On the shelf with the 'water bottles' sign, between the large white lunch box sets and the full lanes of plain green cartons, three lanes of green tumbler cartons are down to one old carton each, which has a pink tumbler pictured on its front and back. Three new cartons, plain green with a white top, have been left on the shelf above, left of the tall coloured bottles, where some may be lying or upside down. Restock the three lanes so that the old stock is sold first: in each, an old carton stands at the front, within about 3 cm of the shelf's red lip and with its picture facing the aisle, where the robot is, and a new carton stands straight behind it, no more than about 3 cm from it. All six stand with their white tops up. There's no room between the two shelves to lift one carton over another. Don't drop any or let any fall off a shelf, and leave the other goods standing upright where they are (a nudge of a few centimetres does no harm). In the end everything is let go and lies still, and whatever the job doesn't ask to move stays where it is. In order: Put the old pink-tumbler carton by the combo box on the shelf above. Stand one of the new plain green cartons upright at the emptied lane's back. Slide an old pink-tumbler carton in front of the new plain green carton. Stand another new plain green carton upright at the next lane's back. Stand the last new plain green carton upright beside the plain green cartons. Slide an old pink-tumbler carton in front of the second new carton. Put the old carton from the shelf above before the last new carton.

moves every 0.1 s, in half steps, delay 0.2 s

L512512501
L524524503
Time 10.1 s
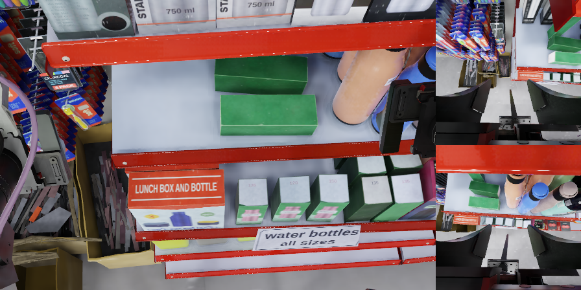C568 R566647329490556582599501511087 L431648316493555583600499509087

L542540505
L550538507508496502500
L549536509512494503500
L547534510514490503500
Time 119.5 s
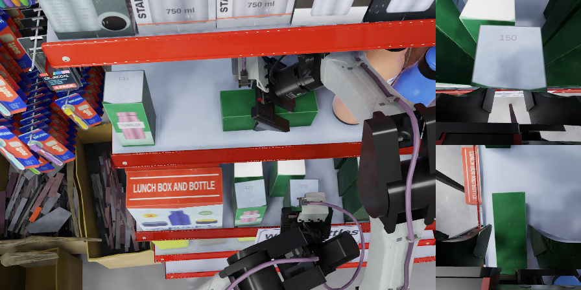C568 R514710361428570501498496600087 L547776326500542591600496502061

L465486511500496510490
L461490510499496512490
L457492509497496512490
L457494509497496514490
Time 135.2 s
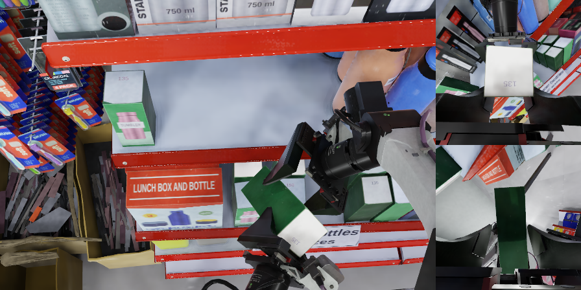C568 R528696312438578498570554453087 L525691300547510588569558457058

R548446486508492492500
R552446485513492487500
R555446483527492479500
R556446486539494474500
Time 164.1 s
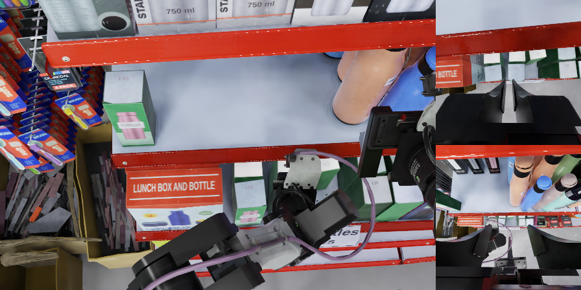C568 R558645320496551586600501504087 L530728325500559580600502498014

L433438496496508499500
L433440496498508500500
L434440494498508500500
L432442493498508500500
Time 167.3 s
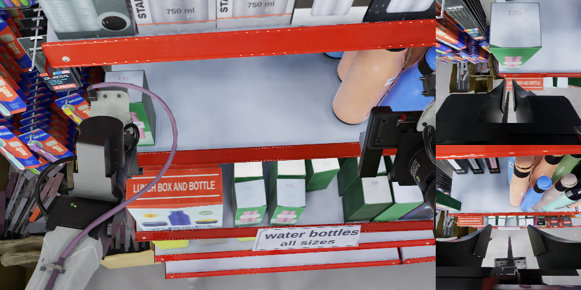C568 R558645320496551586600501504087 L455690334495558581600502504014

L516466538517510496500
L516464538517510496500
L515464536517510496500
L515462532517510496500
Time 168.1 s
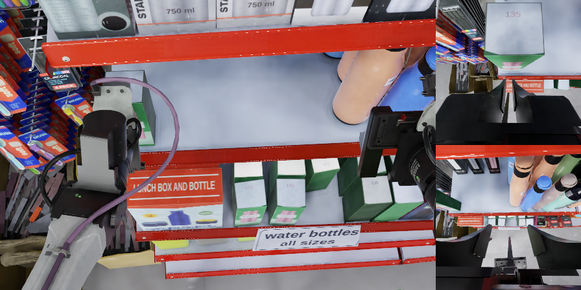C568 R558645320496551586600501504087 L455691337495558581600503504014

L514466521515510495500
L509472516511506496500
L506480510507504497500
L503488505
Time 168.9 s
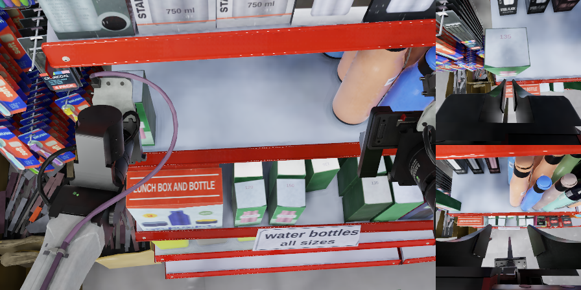C568 R558645320496551586600501504087 L457687341501552585600500499014

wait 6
L499500496500500500540
L500502498500500500540
L500502498500500500540
L500506498498500502534
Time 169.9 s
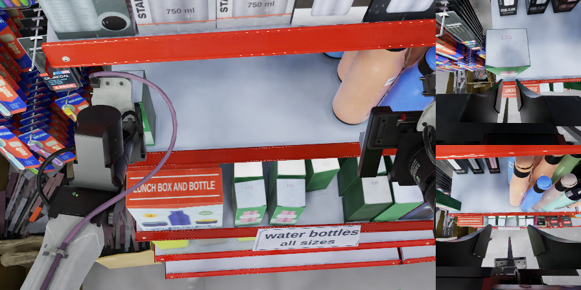C568 R558645320496551586600501504087 L457686341501552586600500499053

L500506498498500502527
L500506498498500502511
L500506498
L500506498
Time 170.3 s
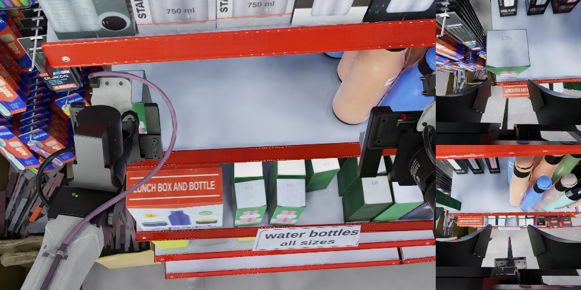C568 R558645320496551586600501504087 L457686341501552586600500499086

L500506498
L499508516502500500500
L499510534506502499500
L499508534506502499500
L497512540506502499500
L501508541507502497500
L503506542507502497500
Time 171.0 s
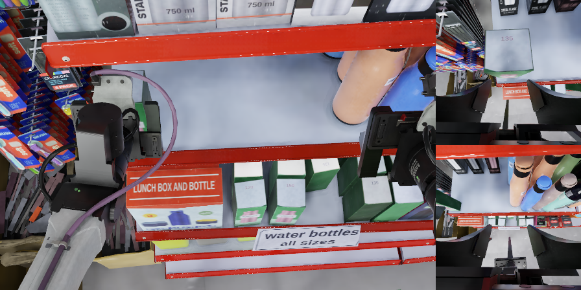C568 R558645320496551586600501504087 L456688343500552585600501499086

L504504540507502497500
L502498537507502497500
L500498535507502497500
L502498529507502497500
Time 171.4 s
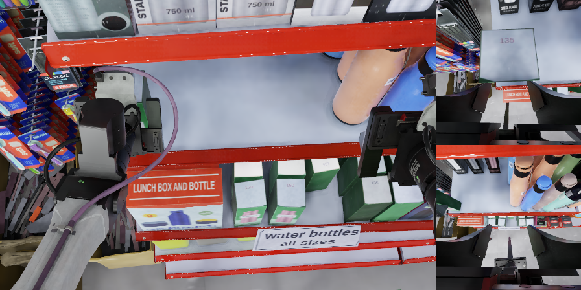C568 R558645320496551586600501504087 L456692346500553585600501499086

L501502525504500499500
L502506521502500498500
L502510519500500498500
L500506518
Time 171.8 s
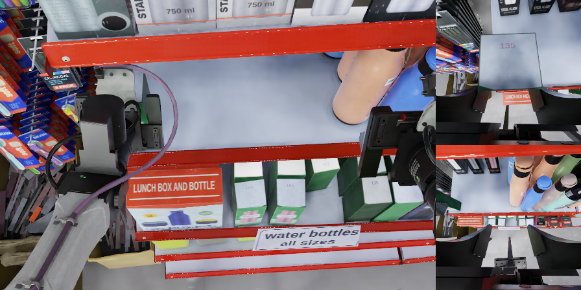C568 R558645320496551586600501504087 L456693348500553585600501499086

L502500519
L502494519
L500494516
L500496516
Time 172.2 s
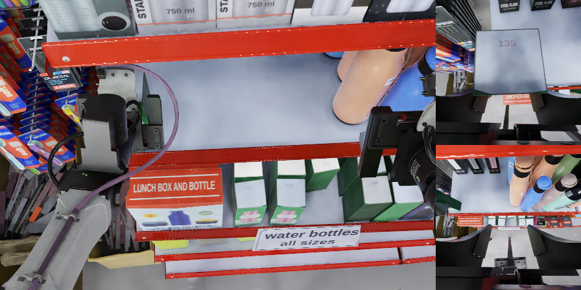C568 R558645320496551586600501504087 L456694348500554584600501499086

L501496515
L501496515
L502496511
L501496506
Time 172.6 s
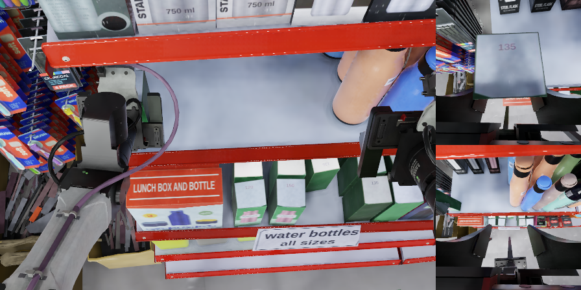C568 R558645320496551586600501504087 L456694349500553585600501500086

hold
hold
hold
hold
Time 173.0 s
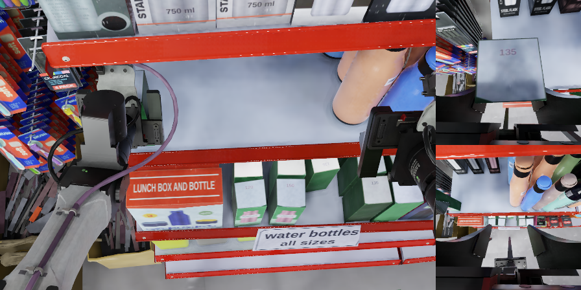C568 R558645320496551586600501504087 L456693350500552585600500499086

L500500498500500500460
L500502498498500500460
L500502498498500500460
L500502498500500502460
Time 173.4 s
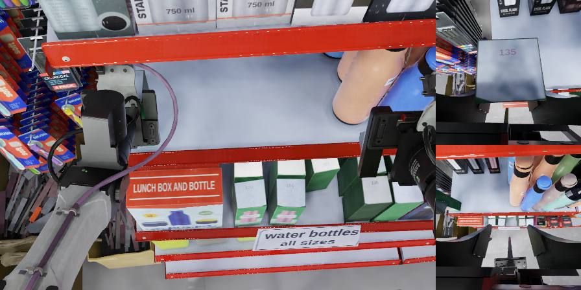C568 R558645320496551586600501504087 L456693350501552585600500499063

L500502498500500500460
L500500498500500500460
L500490498
L501478496498500502490
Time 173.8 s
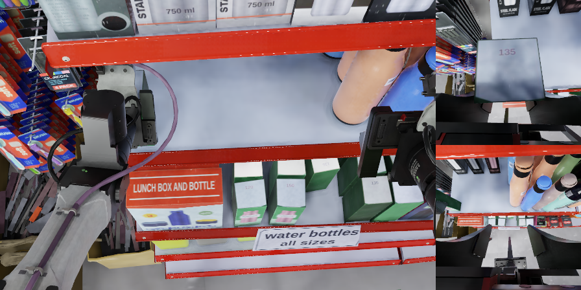C568 R558645320496551586600501504087 L456693350501552585600500499062

L499464496
L499448494498500502490
L500436498
L502426500508500500490
L513420507516498500490
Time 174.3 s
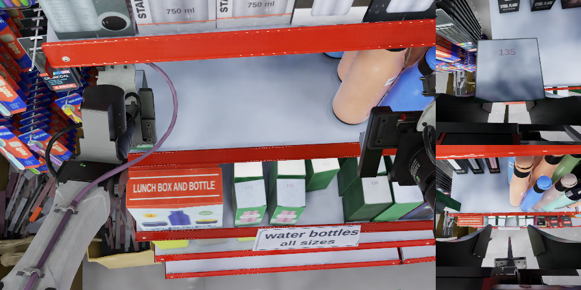C568 R558645320496551586600501504087 L456692349500557582600501499062

L523418509525498499490
L539420511533496499490
L555420512541494499490
L570422507546492496490
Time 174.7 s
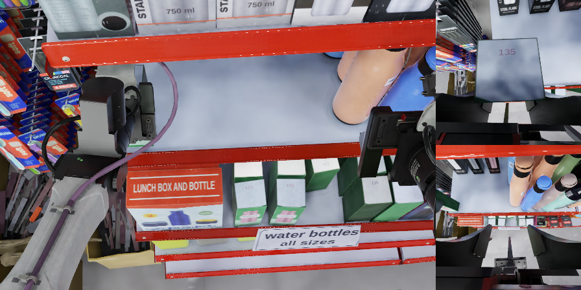C568 R558645320496551586600501504087 L458688349501556583600501499062

L574430498550488495490
L571438485544486495490
L568438478542486495490
L561432473538484494490
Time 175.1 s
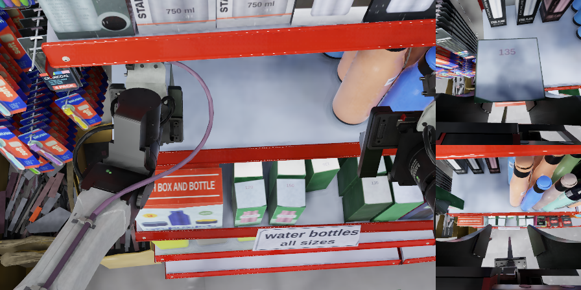C568 R558645320496551586600501504087 L472686348502546589600503496062

L556432467535484491490
L554436461528484492490
L551444456523484491490
L548448451516484491490
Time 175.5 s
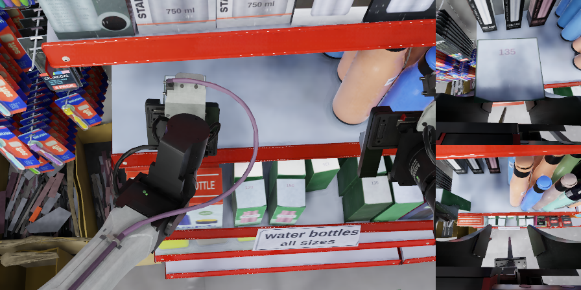C568 R558645320496551586600501504087 L486683343503538592600504496062

L546452449510484492490
L545448446506484493490
L546440449506484493490
L548446451504484493490
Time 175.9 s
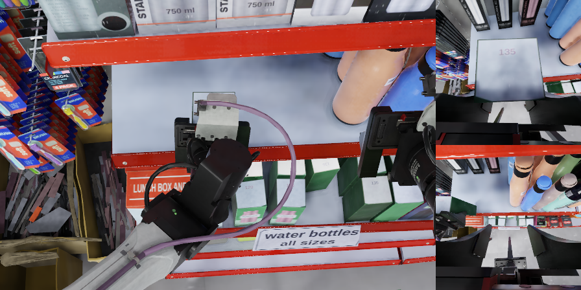C568 R558645320496551586600501504087 L497681334503538592600503495062

L546462449501486496490
L546486451498486500490
L545508453496486501490
L544522458496486501490
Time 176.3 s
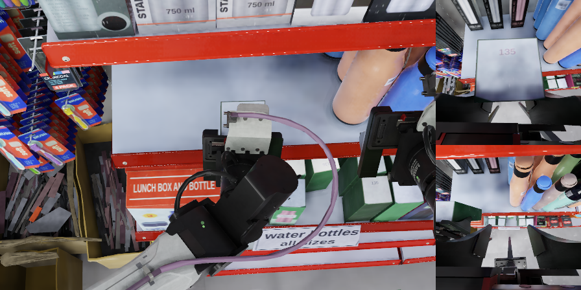C568 R558645320496551586600501504087 L509675326505539592600499495062

L543526464498486500490
L543528473498486498490
L546530477500486498490
L548532486500488498490
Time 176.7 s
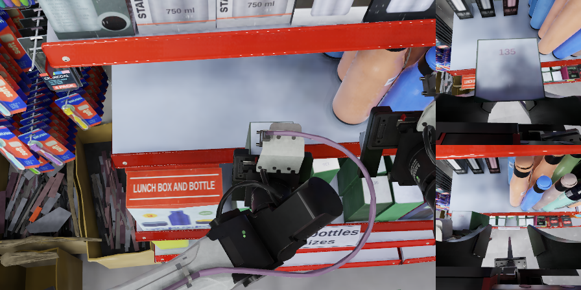C568 R558645320496551586600501504087 L520682320505545589600499495062

L550534488500488498490
L550534495500488498490
L551534499500490500490
L553536501500490500490
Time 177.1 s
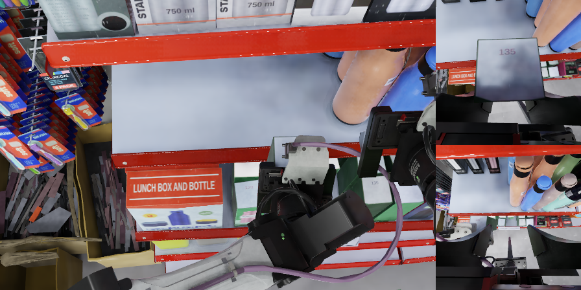C568 R558645320496551586600501504087 L530691318505550586600497496062

L553540501500492502490
L553544501498492502490
L553546499498494502490
L551548499496494501490
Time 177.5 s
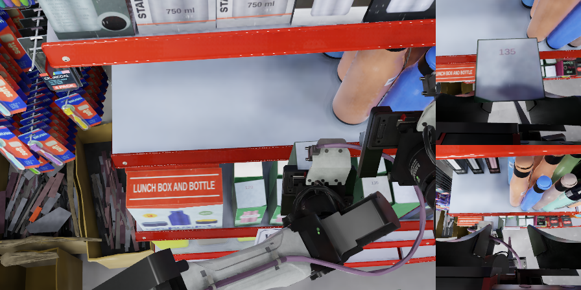C568 R558645320496551586600501504087 L541700319503553585600496499062

L551550499
L549552499497496503490
L549556499497498503490
L546558498
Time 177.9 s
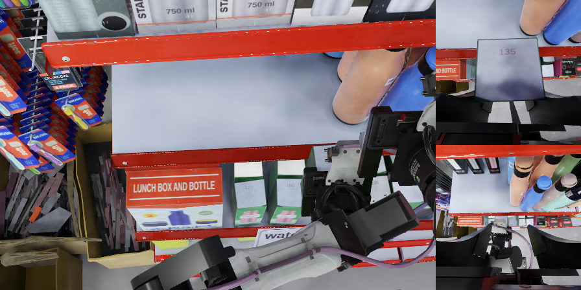C568 R558645320496551586600501504087 L551710321503557582600494500062

L543560499501496506490
L540564496503496507490
L536566496505496507490
L524570495508496510490
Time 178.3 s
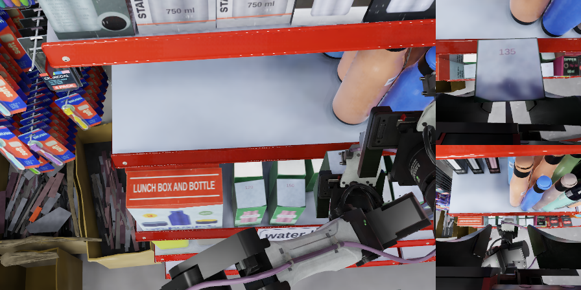C568 R558645320496551586600501504087 L560721322503559581600493501062

L519570496514494511490
L512566503518494510490
L507554508523492509490
L501530513523492507490
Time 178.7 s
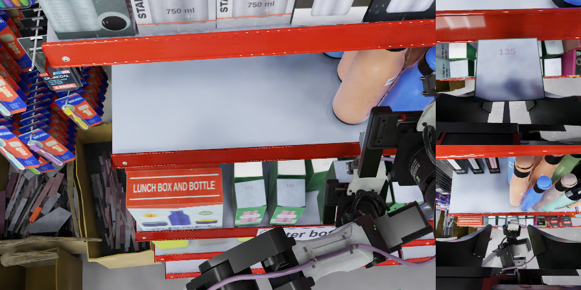C568 R558645320496551586600501504087 L564736321501560580600498500062

L501514515523492505490
L501504515522492503490
L499504514521494505490
L496500509519494506490
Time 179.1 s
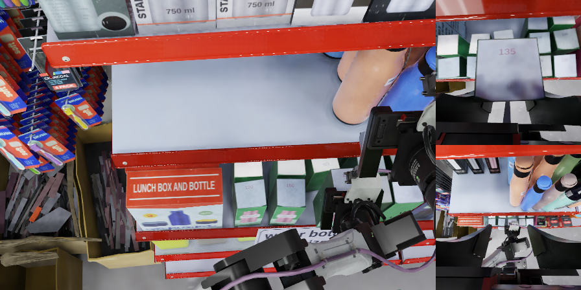C568 R558645320496551586600501504087 L564744322499558581600499501062

L492502507517494508490
L492500507515494507490
L492498507515494507490
L490498506515494507490
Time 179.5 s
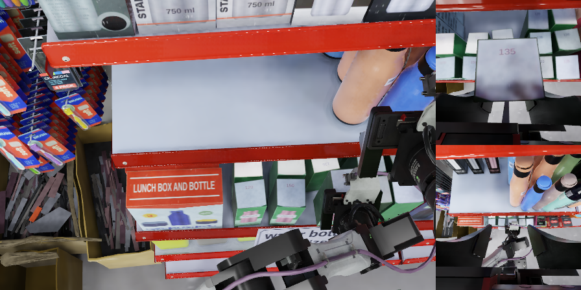C568 R558645320496551586600501504087 L565747323499557582600499502062

L490500506515496507490
L488502508515496507490
L488500508515494507490
L486498507514494509490
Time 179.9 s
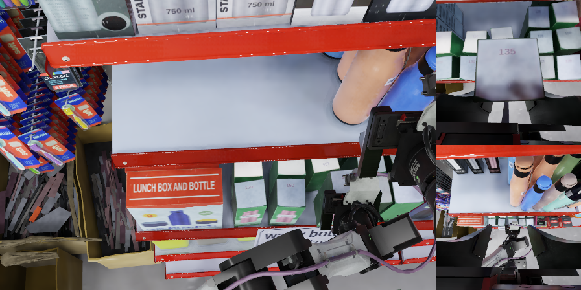C568 R558645320496551586600501504087 L565749323500557582600498502062

L485496505514494511490
L487490505514494509490
L486486507514494509490
L486486507514494509490
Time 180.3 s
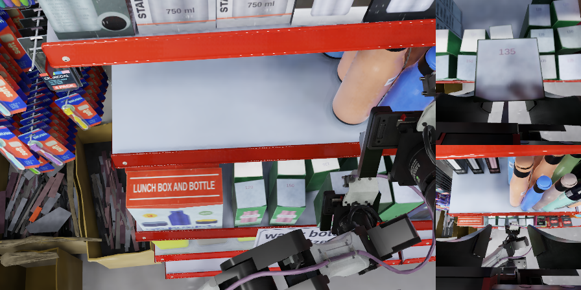C568 R558645320496551586600501504087 L565751323500557582600498502062

L487488505512496509490
L489490502510496508490
L490494500507498508490
L492498498505500505490
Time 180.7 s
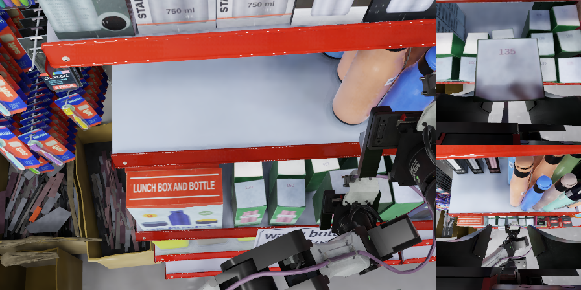C568 R558645320496551586600501504087 L564749324497553585600499504062

L492502498
L494504501
L494504499
L494504499
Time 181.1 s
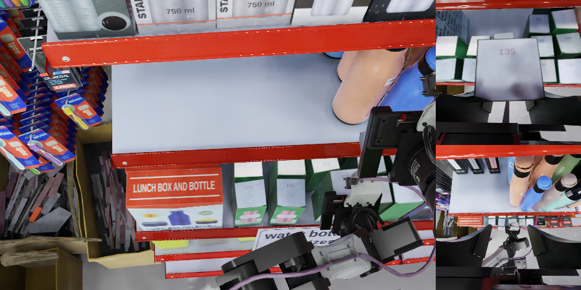C568 R558645320496551586600501504087 L564748324496551586600501504062

L494506499
L496506499
L498502500
hold
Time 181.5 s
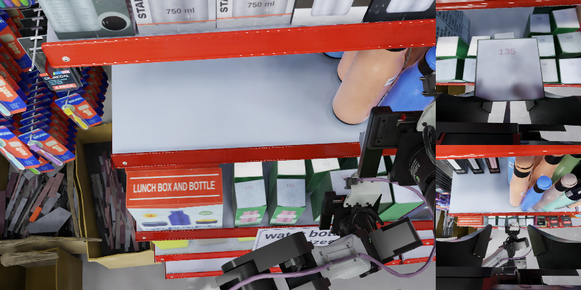C568 R558645320496551586600501504087 L563749324496551586600502504062

hold
L502516502
L505530505
L505548513501500496490
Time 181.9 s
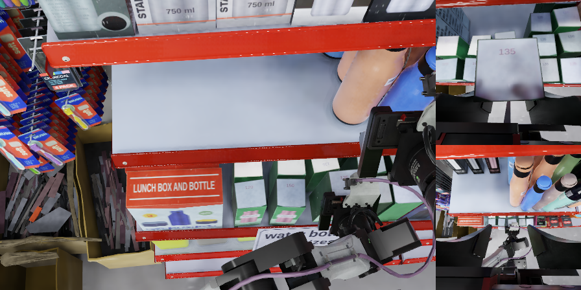C568 R558645320496551586600501504087 L563749324496551586600502504062

L505560522
L509560533
L516550540502500492490
L519542545502498490490
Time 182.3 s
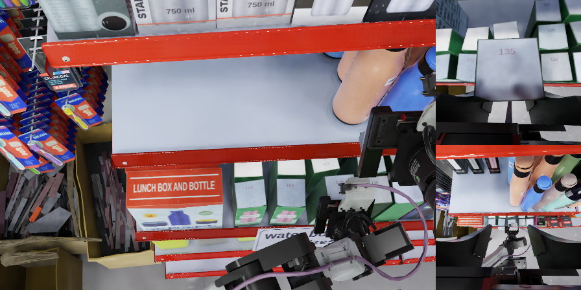C568 R558645320496551586600501504087 L562760323495551586600505503062

L517538543501498488490
L517524533500500490490
L516524522498500491490
L518524518498502491490
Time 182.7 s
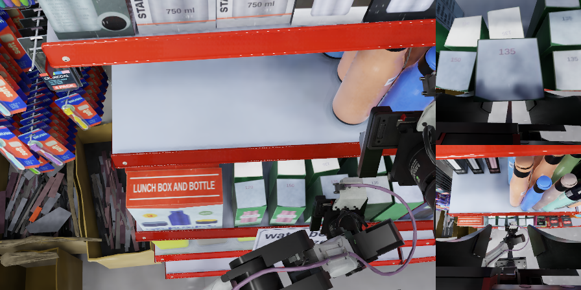C568 R558645320496551586600501504087 L562768328495550586600504504062

L520522519498502491490
L515522516497500493490
L513520515497500493490
L513516515497500493490
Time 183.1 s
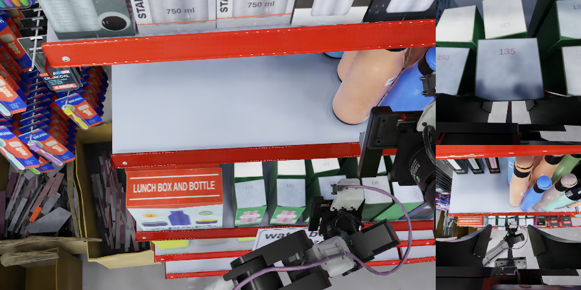C568 R558645320496551586600501504087 L562772328495550586600504503062

L511512515497500493490
L511510515497500493490
L512512513497500493490
L510514512497500495490
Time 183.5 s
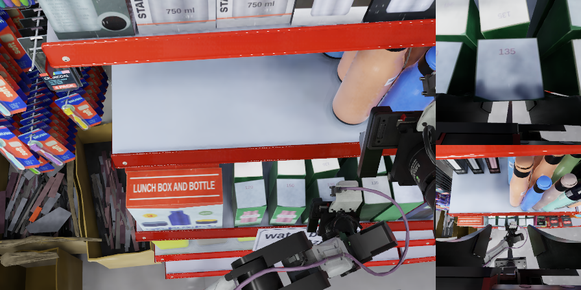C568 R558645320496551586600501504087 L562774328495550586600504503062

L508514512497500495490
L504514511495500495490
L502514509495500495490
L502514509495500495490
